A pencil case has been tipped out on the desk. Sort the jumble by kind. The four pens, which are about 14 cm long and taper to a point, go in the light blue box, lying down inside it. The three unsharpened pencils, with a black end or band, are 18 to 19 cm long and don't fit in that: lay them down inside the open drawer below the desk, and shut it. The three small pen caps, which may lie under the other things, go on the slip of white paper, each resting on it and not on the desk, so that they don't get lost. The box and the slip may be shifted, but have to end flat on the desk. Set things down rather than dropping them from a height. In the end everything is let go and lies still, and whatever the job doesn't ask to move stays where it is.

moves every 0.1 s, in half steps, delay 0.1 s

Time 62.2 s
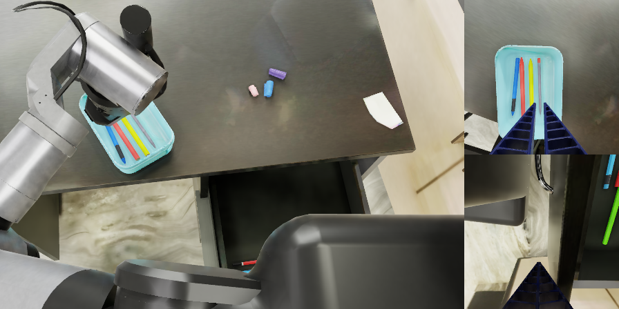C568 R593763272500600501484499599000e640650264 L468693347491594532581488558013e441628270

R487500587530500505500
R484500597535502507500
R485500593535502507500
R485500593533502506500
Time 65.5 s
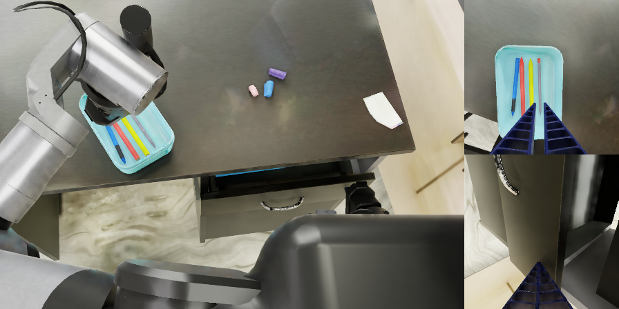C568 R584761334490575566488434574000e623657266 L468693347491594532581488558013e441628270

R499472463474500498500
R492454465469498501500
R502438449450500494500
R496444474466500496500
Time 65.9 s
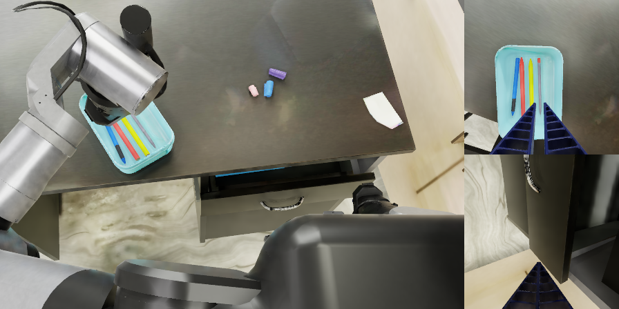C568 R587755324494590544486456589000e634652270 L468693347491594532581488558013e441628270

R486434480466498498500
R503414464459502498500
R496380491474506506500
R495374495488510514500
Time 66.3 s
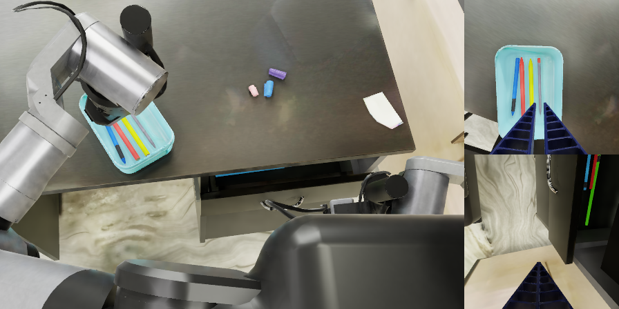C568 R587739317497598518487482597000e641643280 L468693347491594532581488558013e441628270

R494366507502512517500
R491366518506514518528e546462497
R487368528505514520528e535464500
R474388555505516522520
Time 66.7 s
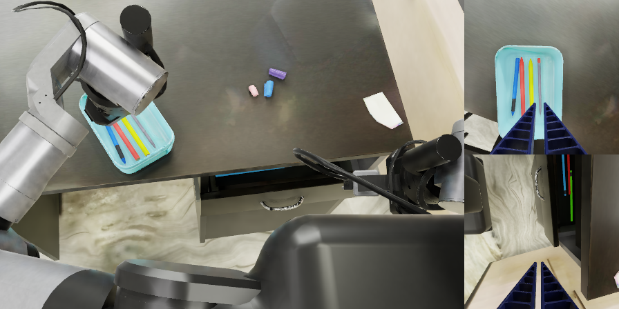C568 R586712319487598517498482598017e649635283 L468693347491594532581488558013e441628270

R458408578504516524500
R437446598503516521500
R424480607502516517500
R418500605502514517500
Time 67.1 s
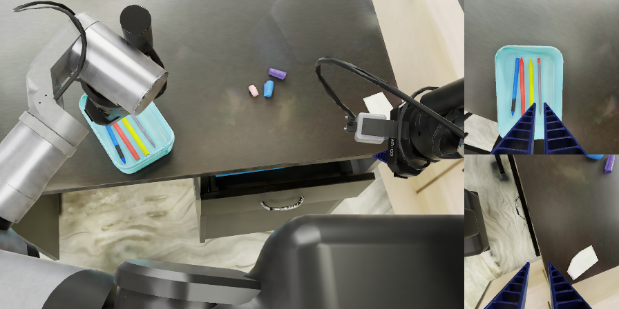C568 R576697335475594521512481597028e647631289 L468693347491594532581488558013e441628270

R418506605502514519500
R419508604500516518500
R418508605498516518500
R425508597498514516500
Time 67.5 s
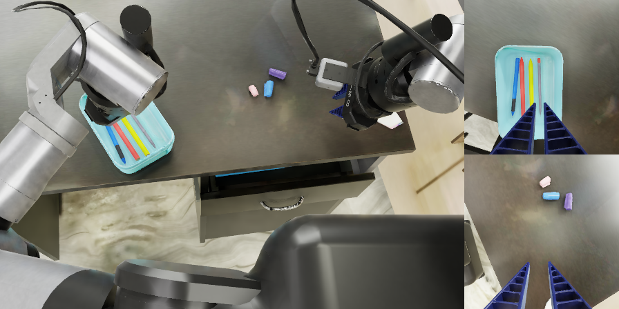C568 R558698357464590525523483596028e631634299 L468693347491594532581488558013e441628270

R432508590498514516500
R454506563499510512500
R473504541499506506500
R489504518
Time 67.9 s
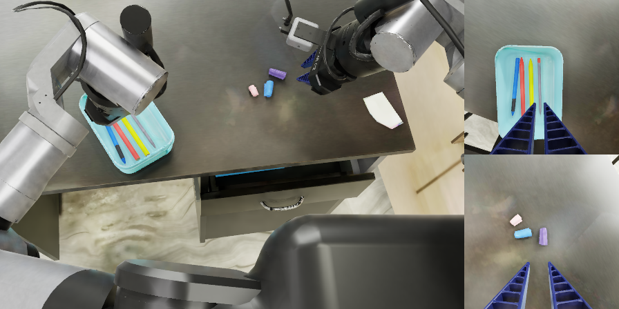C568 R546699372458586528532486594028e617633305 L468693347491594532581488558013e441628270

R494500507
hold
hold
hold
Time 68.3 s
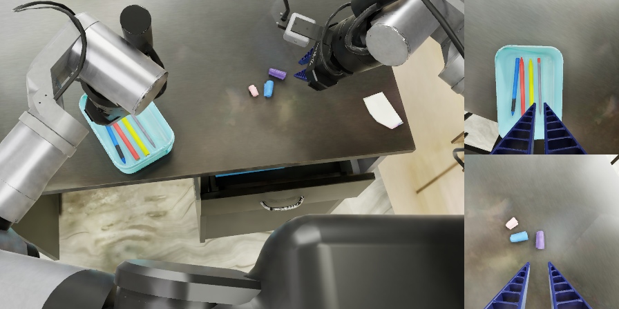C568 R545699374458586527532486594028e614632306 L468693347491594532581488558013e441628270

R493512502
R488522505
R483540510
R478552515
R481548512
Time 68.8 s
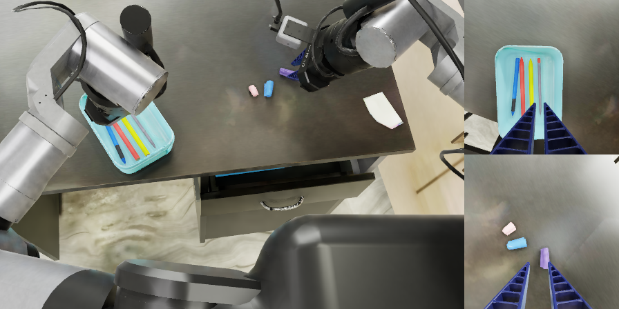C568 R541705376457586528532486594028e610633306 L468693347491594532581488558013e441628270

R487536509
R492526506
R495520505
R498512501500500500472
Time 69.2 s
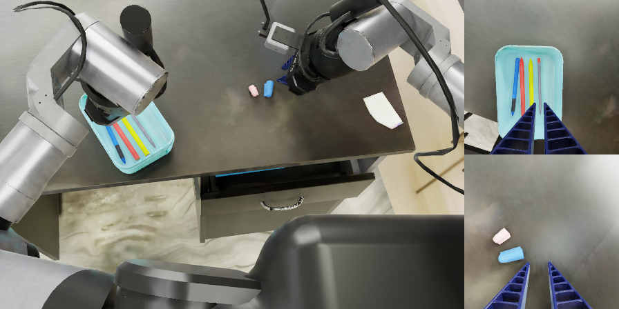C568 R538711378457586528532486594028e603632307 L468693347491594532581488558013e441628270

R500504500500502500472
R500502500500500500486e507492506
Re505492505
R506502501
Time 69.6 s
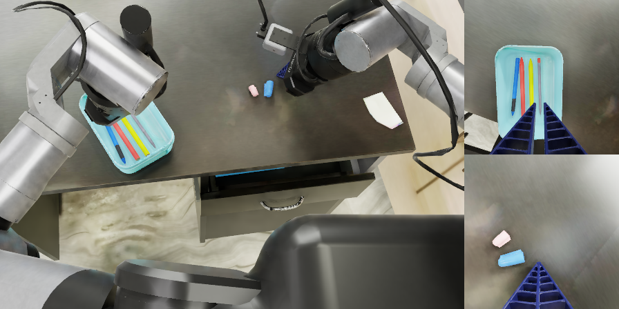C568 R537712378457586527533487594000e602632307 L468693347491594532581488558013e441628270

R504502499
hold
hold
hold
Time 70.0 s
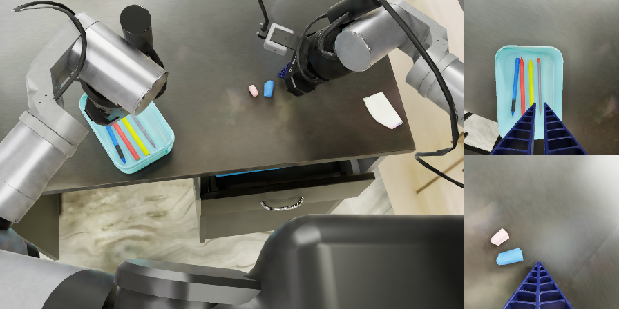C568 R538712378457586528532486594000e602631307 L468693347491594532581488558013e441628270

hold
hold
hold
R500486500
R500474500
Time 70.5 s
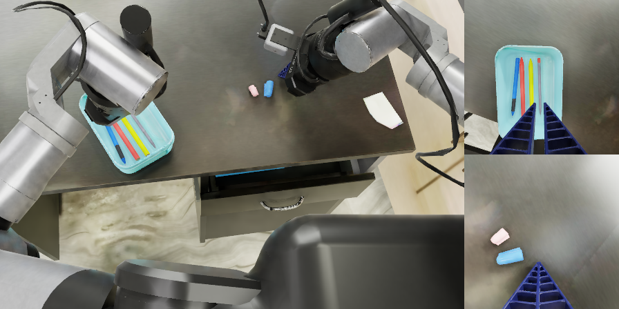C568 R538712378457586528533486594000e603631307 L468693347491594532581488558013e441628270

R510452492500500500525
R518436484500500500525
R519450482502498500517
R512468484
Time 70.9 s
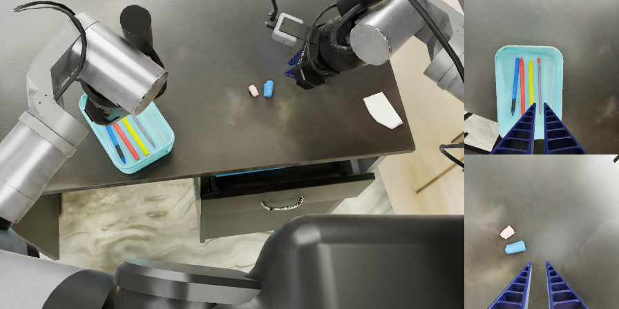C568 R541702376457586528533486593023e610630308 L468693347491594532581488558013e441628270

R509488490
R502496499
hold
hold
